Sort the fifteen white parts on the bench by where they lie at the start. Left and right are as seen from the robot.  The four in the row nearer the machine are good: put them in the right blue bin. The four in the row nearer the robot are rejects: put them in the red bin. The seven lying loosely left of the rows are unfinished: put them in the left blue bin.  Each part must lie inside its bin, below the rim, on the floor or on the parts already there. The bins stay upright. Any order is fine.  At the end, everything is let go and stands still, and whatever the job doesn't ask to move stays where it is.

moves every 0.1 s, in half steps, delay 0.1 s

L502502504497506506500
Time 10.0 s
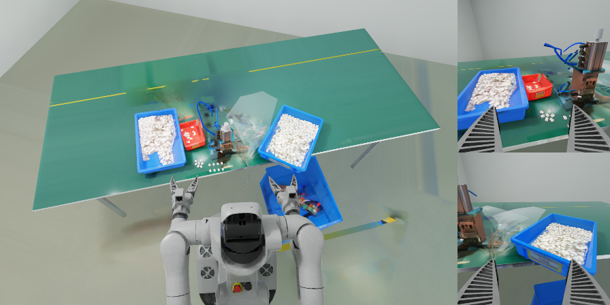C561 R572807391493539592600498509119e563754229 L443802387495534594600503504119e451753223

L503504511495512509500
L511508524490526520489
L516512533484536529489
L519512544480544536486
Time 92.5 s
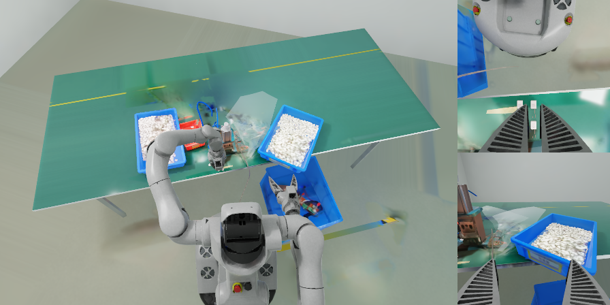C561 R572807391493539592600498509119e563754229 L485844420500600501401500485019e443699376

L500506506
L499500507
L499500504
L499500504
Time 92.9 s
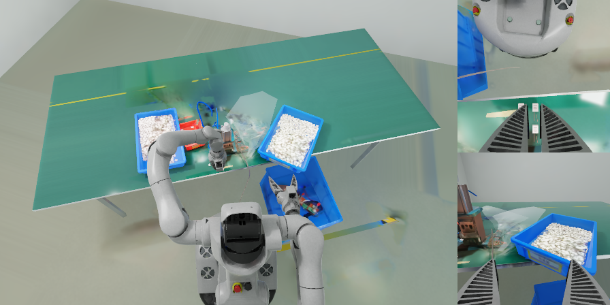C561 R572807391493539592600498509119e563754229 L485845419500600501401500485019e444701376

L499500504
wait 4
L499506499
L499512499
L497516497
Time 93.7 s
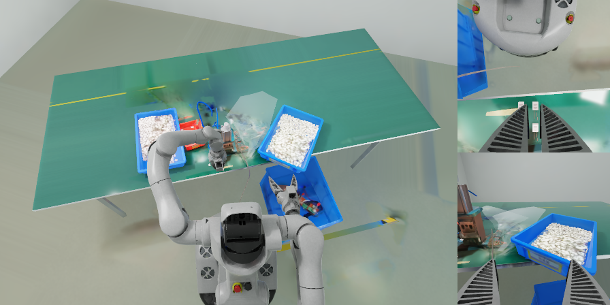C561 R572807391493539592600498509119e563754229 L485846420500600501401500485019e444701377

L497516497
L496512499
L494510500
L494508500
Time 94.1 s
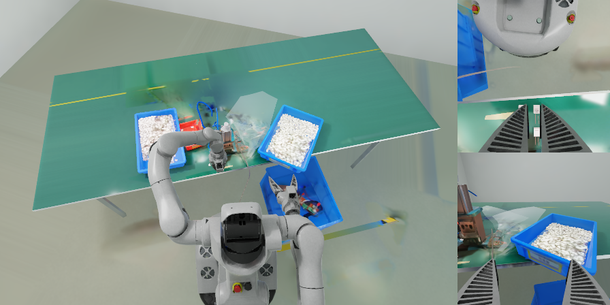C561 R572807391493539592600498509119e563754229 L486848420500600501401500485019e444702377

L494506497
L494504497499500501495
L493504499499500501495
L494504497499500501495
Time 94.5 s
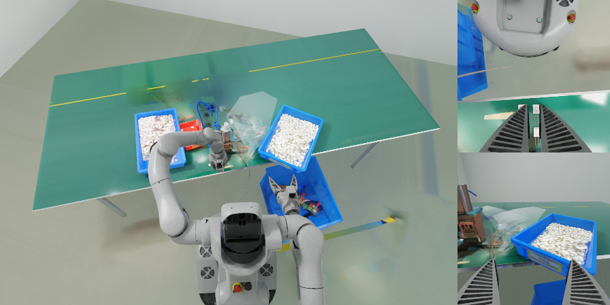C561 R572807391493539592600498509119e563754229 L485848420500600501401500485018e444703377

L496502496499500501495
L496502496499500501495
L497502497499500501495
L496500499500500500495
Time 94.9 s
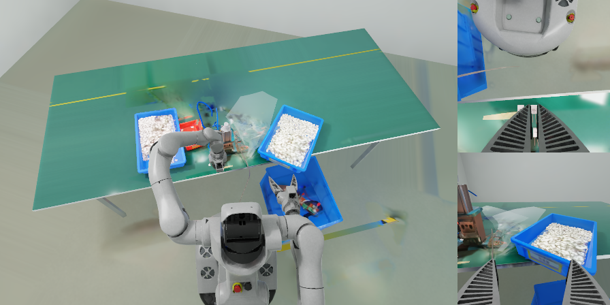C561 R572807391493539592600498509119e563754229 L485849420499600501401500485009e445703377

L497500497500498500495
L499500499500498500495
L500500500500500500495
L499500501500500500507
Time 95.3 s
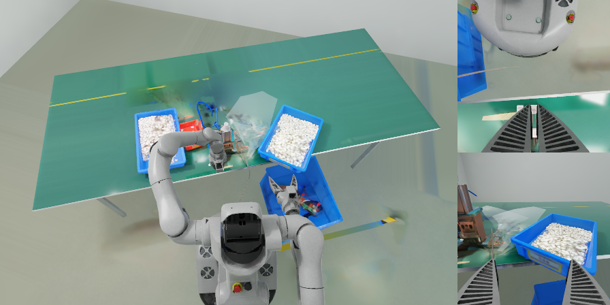C561 R572807391493539592600498509119e563754229 L485849420500600501401500485008e445703377

hold
hold
hold
hold
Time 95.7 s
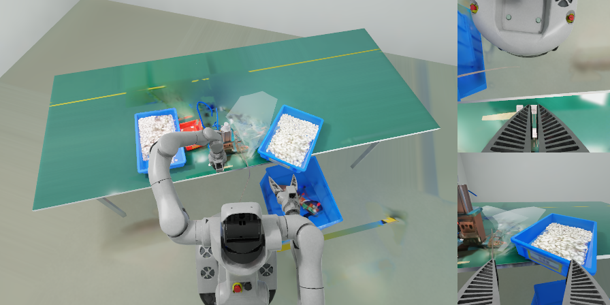C561 R572807391493539592600498509119e563754229 L485849420499600501401500485008e444702377

L496486499
L491470498
L483434498504498498500
L474406498508498500500
L462408512513496498500
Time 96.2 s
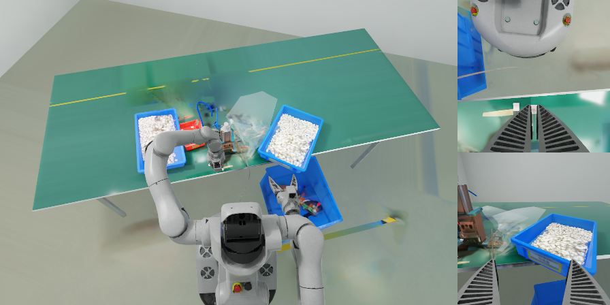C561 R572807391493539592600498509119e563754229 L482841418499600502401499485008e440697374

L453422522514496497500
L430446544515496498500
L415464563518496498500
L412478585518496498500
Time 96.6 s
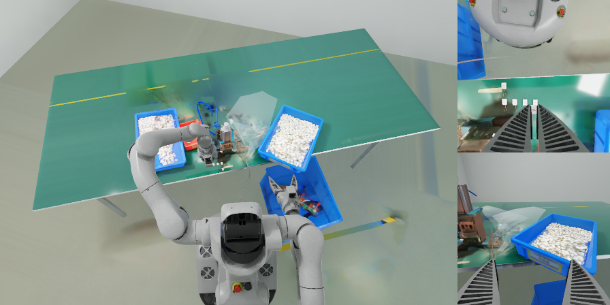C561 R572807391493539592600498509119e563754229 L469828424499599511402501482008e430687367

L417484603518496498500
L431492618518496498500
L442500620517496496500
L452506618517496496500
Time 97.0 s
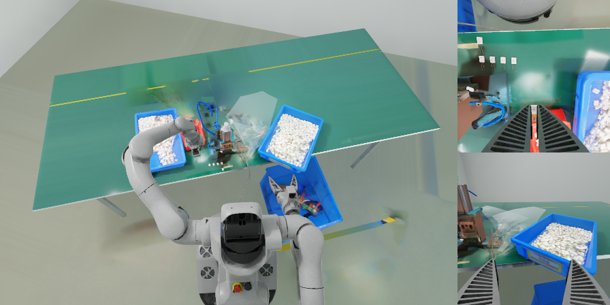C561 R572807391493539592600498509119e563754229 L452826446500597524402505479008e425690366

L457510615517496499500
L469532596515496498500
L482552576514498499500
L491572551513498498500
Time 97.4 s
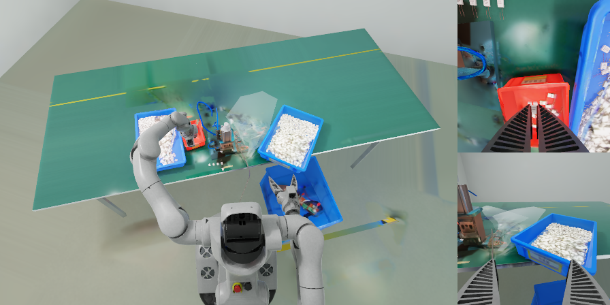C561 R572807391493539592600498509119e563754229 L443829467500593536403509477008e429699372

L503582535513498498500
L507564520508498500500
L508542512
L506518508504500498514
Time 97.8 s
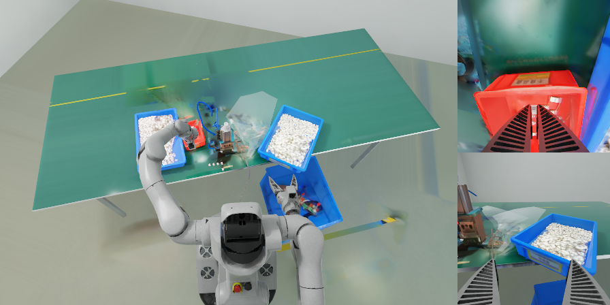C561 R572807391493539592600498509119e563754229 L442843473499591542404510476008e432709375

L509504505504502498512
L507498504501502499507
L504496504
L504496504
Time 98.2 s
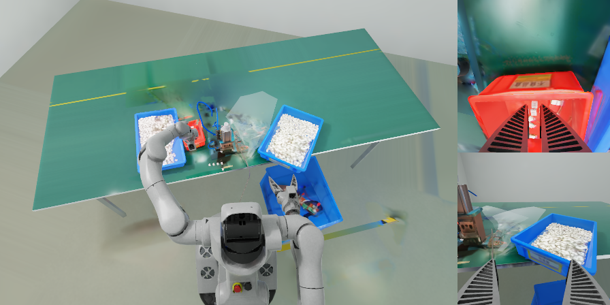C561 R572807391493539592600498509119e563754229 L442844474499590543403511476019e432710375

L507498501
L506498503
L504498501
hold
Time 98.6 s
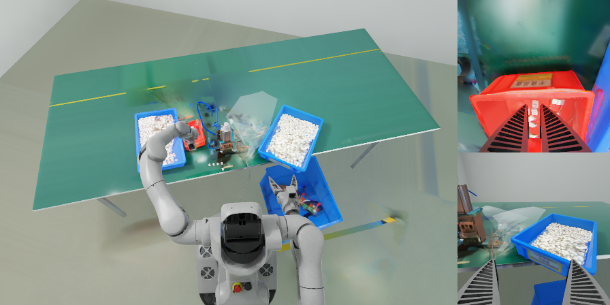C561 R572807391493539592600498509119e563754229 L443844474500590543403511476019e432710375

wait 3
L501484496
L500468492497500500500
L496434480490500502500
L501410466486502501500
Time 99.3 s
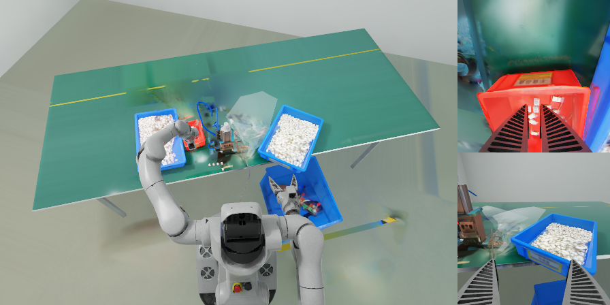C561 R572807391493539592600498509119e563754229 L443842473500591542403511477019e431708375

L516418447487504499500
L526440427486502501500
L539468398485502502500
L547486380485504502500
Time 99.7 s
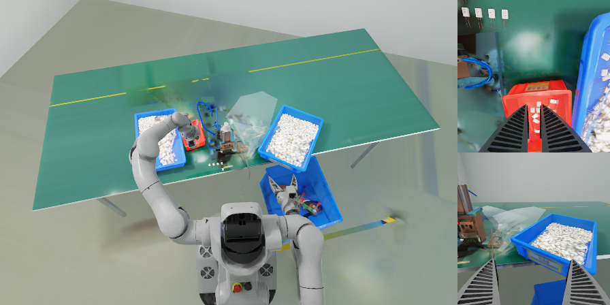C561 R572807391493539592600498509119e563754229 L448827459500595531403507479019e428695370

L555492377484502499500
L559494378483502501500
L580500394482502502500
L599506412482502502500
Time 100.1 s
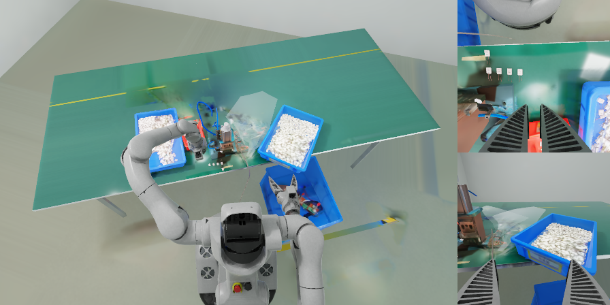C561 R572807391493539592600498509119e563754229 L460826434501598519402504481019e425688366

L607512435485504502500
L604520448485504502500
L583540468486502503500
L561560483487502502500
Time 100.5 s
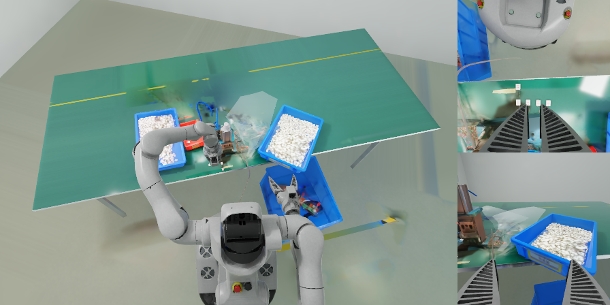C561 R572807391493539592600498509119e563754229 L482828423500600509402502483019e436689370

L542576490487502502500
L532580491487502502500
L521562492493500502500
L514540491
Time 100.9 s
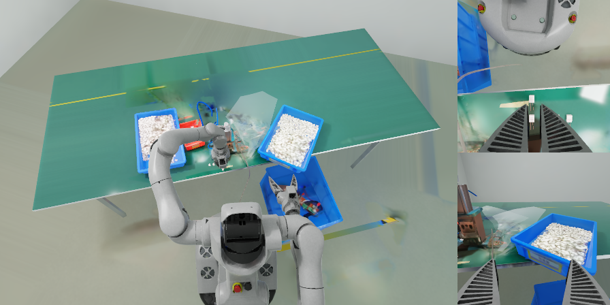C561 R572807391493539592600498509119e563754229 L489840422499600502401500484019e446699376

L507518498
L501508501
hold
hold
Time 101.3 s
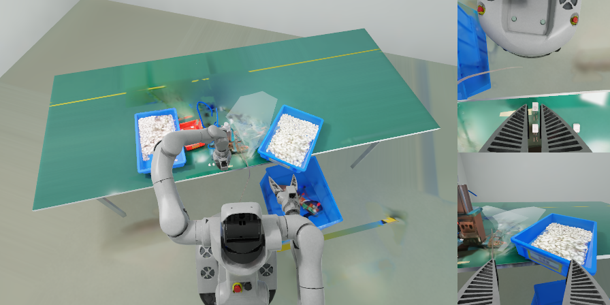C561 R572807391493539592600498509119e563754229 L491845421499600501401499484019e448703378

hold
L499506501
L497512500
L496514499
L494516500
L494514500
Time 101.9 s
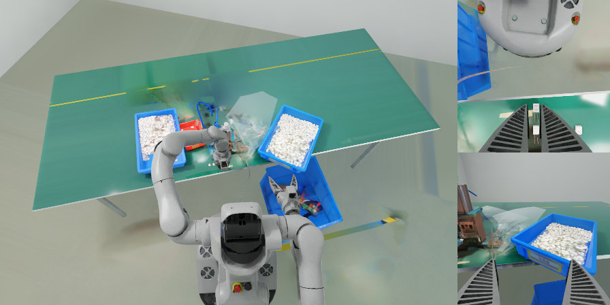C561 R572807391493539592600498509119e563754229 L492847421499600501401500484019e448703378

L496510499
L496506499
L494504500
L494504500500500500495
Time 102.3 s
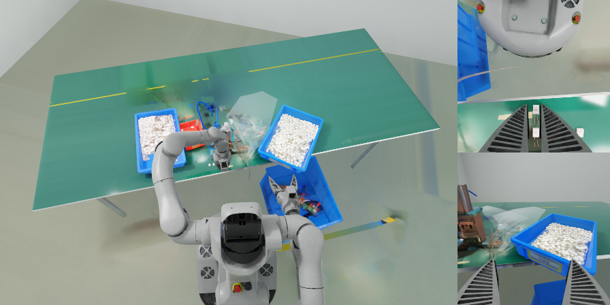C561 R572807391493539592600498509119e563754229 L492848421499600501401500484019e449704378

L494504500500500500495
L496502499500500500495
L499502499500500500495
L500500500500500500495
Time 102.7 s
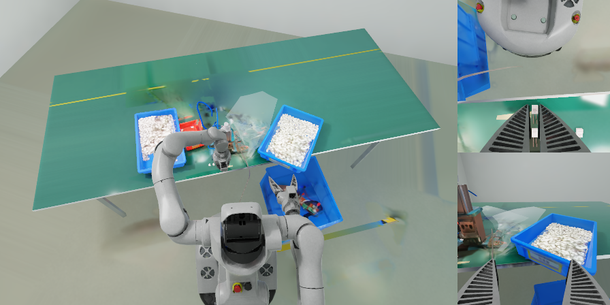C561 R572807391493539592600498509119e563754229 L491849421499600501401500484012e449705378

L500500500500500500495
L500500500500500500495
L500500500500500500495
L500500500500500500495
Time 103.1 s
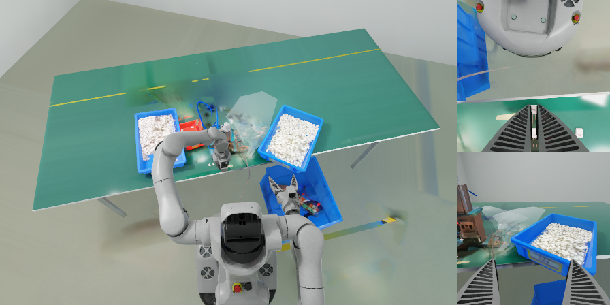C561 R572807391493539592600498509119e563754229 L491849421499600501401500484008e449705378

L500500500500500500507
hold
hold
hold
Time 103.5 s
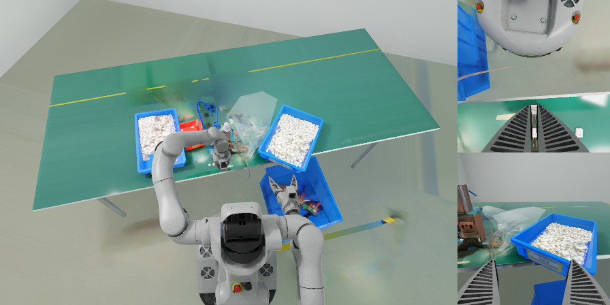C561 R572807391493539592600498509119e563754229 L491849421499600501401500484008e448704378

hold
L496484499
L490468499
L477432498503500500500
L470404494508498500500
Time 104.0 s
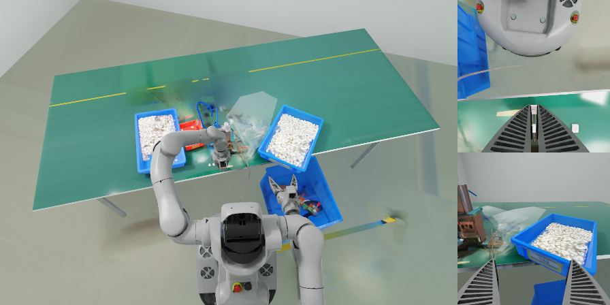C561 R572807391493539592600498509119e563754229 L490845421499600502401500484008e446701377

L455408505511496499500
L444424517513496498500
L414452535514496499500
L393468549517494499500
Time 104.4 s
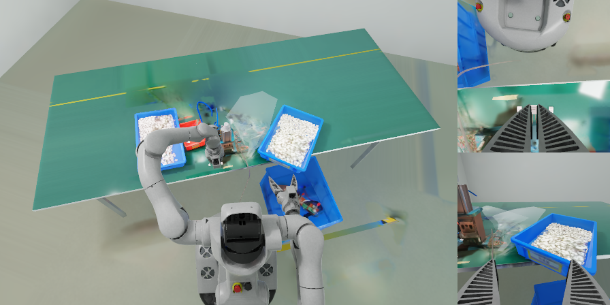C561 R572807391493539592600498509119e563754229 L479830422500600509401501483008e435689370

L393480567518494498500
L402482587517496496500
L423490611517496496500
L441498625517494499500
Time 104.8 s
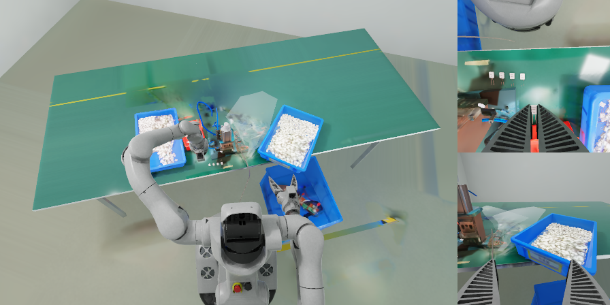C561 R572807391493539592600498509119e563754229 L459826438500598522402505480008e425688366

L454506625515496498500
L461508624515498498500
L469532599514496499500
L481552580513496501500
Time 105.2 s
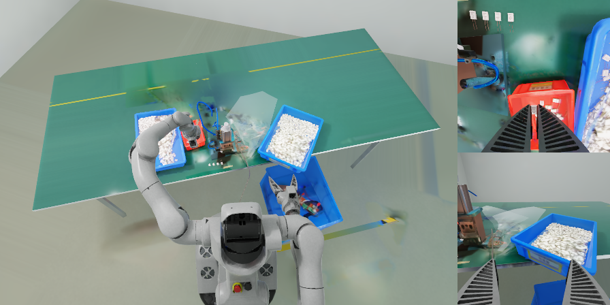C561 R572807391493539592600498509119e563754229 L448826464501594534403508478009e429696371

L494574554511498499500
L502586537511498499500
L502570518507498498500
L503548508504498498500
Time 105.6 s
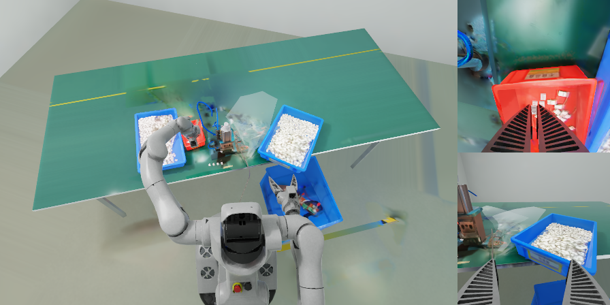C561 R572807391493539592600498509119e563754229 L446838475500591541403510477009e434707375

L502520504503498500514
L503506503500500500513
L501500501500500500507
hold
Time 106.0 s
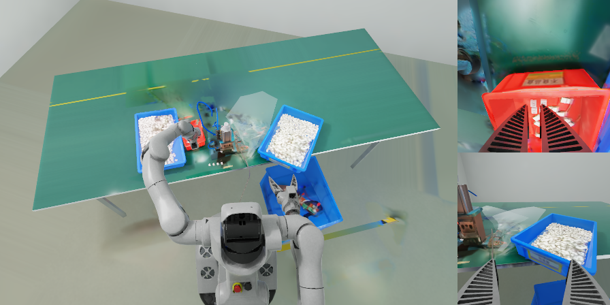C561 R572807391493539592600498509119e563754229 L446844476500590543403511476020e435711376

L504500498
hold
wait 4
L500484497497502500500
L500468492
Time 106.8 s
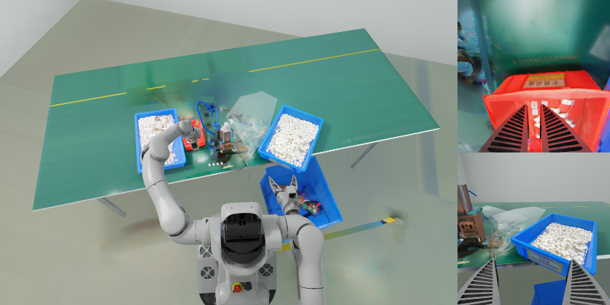C561 R572807391493539592600498509119e563754229 L447844476500590543403511476020e434711376

L502434477493502502500
L505412462489502501500
L514420443489502501500
L523440424489504501500
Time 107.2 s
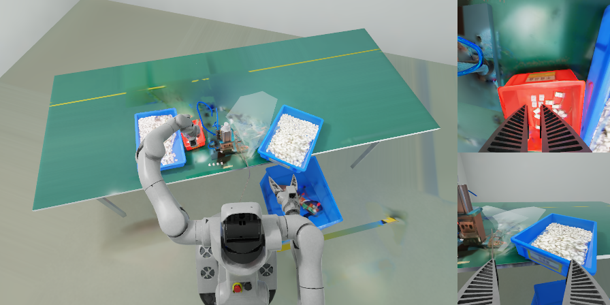C561 R572807391493539592600498509119e563754229 L447832469499593537403508478020e431701373

L533468395486504501500
L538484375486504501500
L546492375486504501500
L550494380486502501500
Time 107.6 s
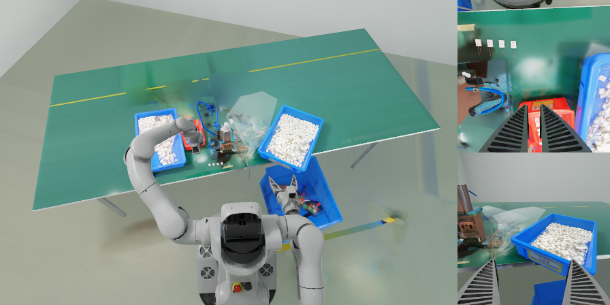C561 R572807391493539592600498509119e563754229 L454826447499596528402505480020e425691367

L568500408486502501500
L585504434486504501500
L603512464487504502500
L609522478487504502500
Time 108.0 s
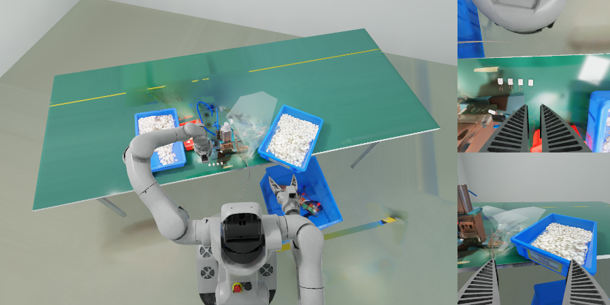C561 R572807391493539592600498509119e563754229 L469826431499598519402503481020e428688366

L590544493487504502500
L568562500487504502500
L547576499487504502500
L537582501489504501500
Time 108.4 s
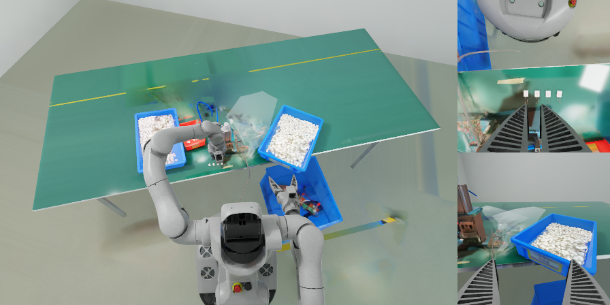C561 R572807391493539592600498509119e563754229 L485834431498599512401500483020e442695374

L524564497492502500500
L518544495
L513520495
L510508495
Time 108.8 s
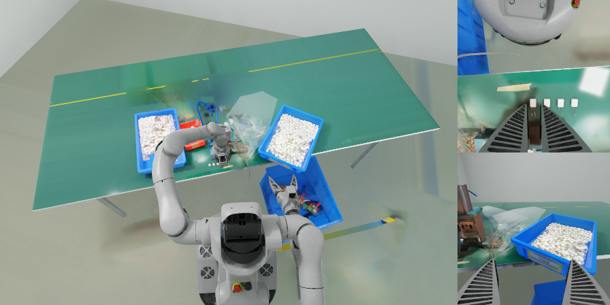C561 R572807391493539592600498509119e563754229 L489844432497600508401499484020e449704378

L506502497
L506500497
L504500498
L504500498
L504500498
hold
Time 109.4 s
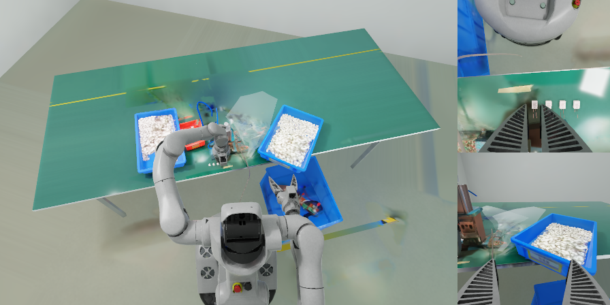C561 R572807391493539592600498509119e563754229 L490845432498600507401499484020e450705378

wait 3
L500506497
L497512494
L496516496
L493516499
L492514500
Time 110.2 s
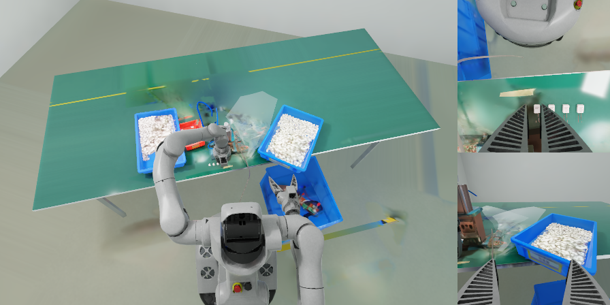C561 R572807391493539592600498509119e563754229 L491846431499600507401500485020e450705378

L492510503
L493508505
L493506505
L492504503501500501495
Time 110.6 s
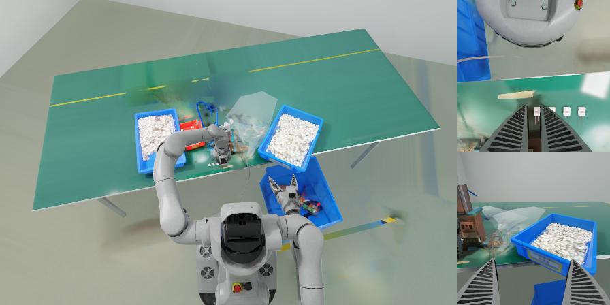C561 R572807391493539592600498509119e563754229 L491848430499600507401500485020e450706379

L490502505501500501495
L492502503501500501495
L494500503501500501495
L496500502501500501495
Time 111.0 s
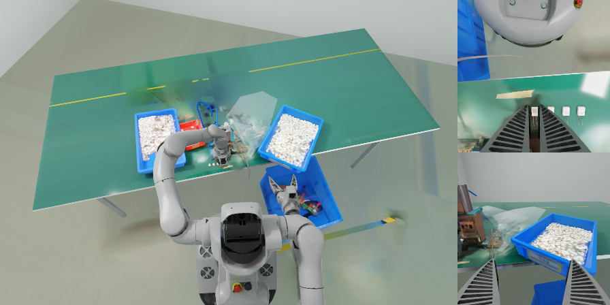C561 R572807391493539592600498509119e563754229 L490849431499600507401500485013e450707379

L499500501501500501495
L499500501500500500495
L499500501500500500495
L499500499500500500495
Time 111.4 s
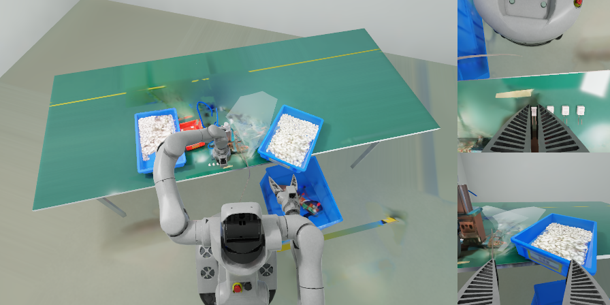C561 R572807391493539592600498509119e563754229 L490849431498600508401499485008e450706379

L500500497500500500495
L500500500500500500507
hold
hold
